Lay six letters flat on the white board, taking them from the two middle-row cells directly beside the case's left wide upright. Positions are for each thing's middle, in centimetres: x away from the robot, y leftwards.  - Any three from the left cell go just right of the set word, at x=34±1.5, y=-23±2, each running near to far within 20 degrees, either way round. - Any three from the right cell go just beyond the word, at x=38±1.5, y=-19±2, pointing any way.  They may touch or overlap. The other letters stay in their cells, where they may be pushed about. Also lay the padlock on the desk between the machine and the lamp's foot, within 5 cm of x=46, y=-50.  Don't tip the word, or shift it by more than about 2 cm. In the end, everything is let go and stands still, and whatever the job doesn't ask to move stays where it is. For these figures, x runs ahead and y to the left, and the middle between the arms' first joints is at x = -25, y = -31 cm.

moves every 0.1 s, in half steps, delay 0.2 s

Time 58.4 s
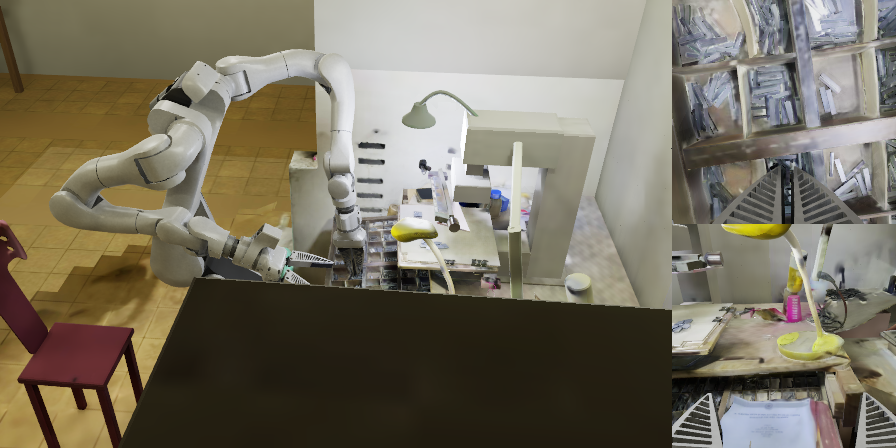C534 R493766576593535489488501401119e333725616 L513835670515599498597485479006e495675710

hold
hold
L500500502
hold
L498502502
hold
L500504502
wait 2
L498502500
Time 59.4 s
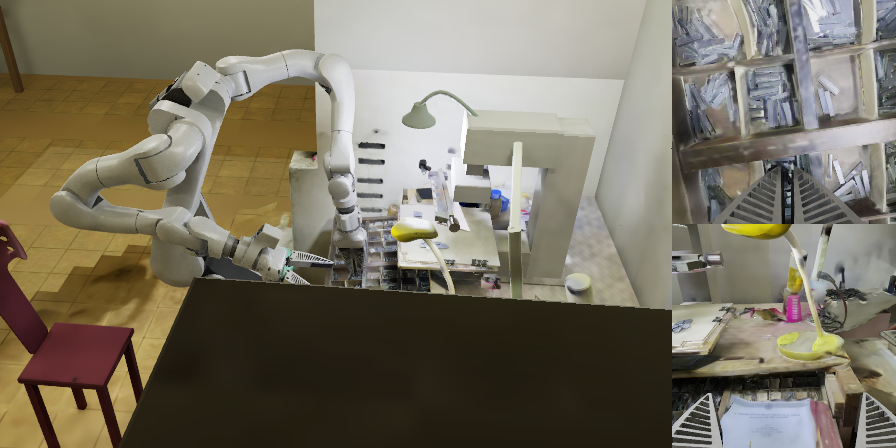C534 R493766576593535489488501401119e333725616 L514836670515599498597485479006e495675710

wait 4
L500498500
hold
L498498500
L498496502
L498498502
hold
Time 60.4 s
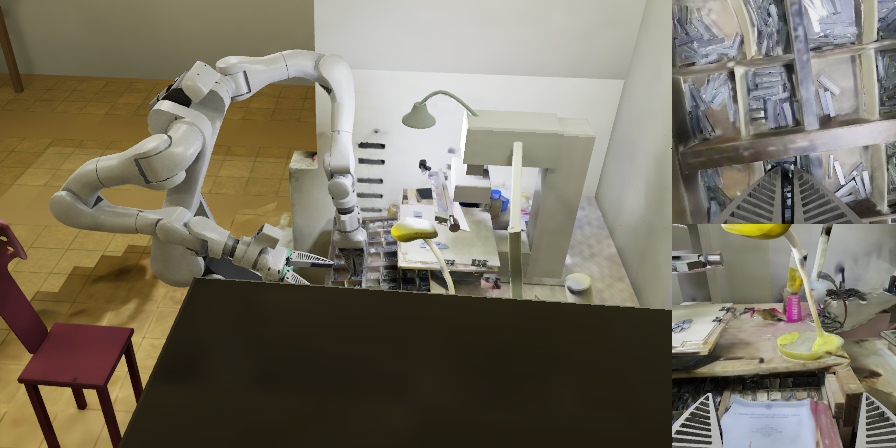C534 R493766576593535489488501401119e333725616 L513836670515599498597485479006e495676710

L502500502
hold
L502500500
L500502500
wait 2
